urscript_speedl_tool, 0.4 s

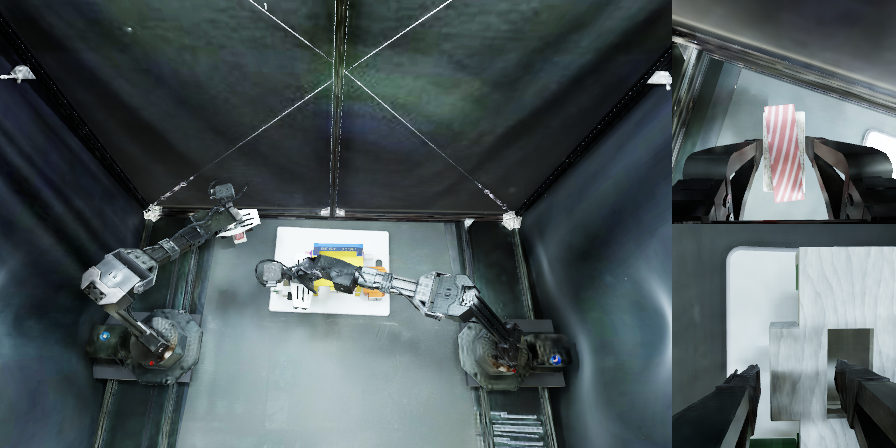R -99 1169 330, -41 91 -2, 0 2 100, 33. L -274 1176 524, -8 94 33, 96 -2 30, 36. Camera 1254, 2 91 42, 100 -3 0

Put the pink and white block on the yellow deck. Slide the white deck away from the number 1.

speedl(in_tool([0.002, 0.005, -0.059, -0.01, -0.02, 0.01]), a=5) # right
rq_move(127) # right
speedl(in_tool([0.001, -0.002, 0.000, 0.00, 0.00, 0.00]), a=5) # left
rq_move(255) # left
